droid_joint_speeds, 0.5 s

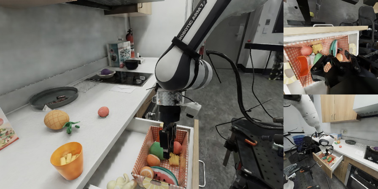R joints -1 18 7 -138 38 144 -25, 451 113 171, -12 40 -91, 6 92 39, 51. Camera 382 468 577, 37 -82 -44, -92 -40 -4

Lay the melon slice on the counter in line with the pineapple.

[0.00, 0.09, 0.02, 0.01, -0.01, 0.04, -0.05, 0.30]
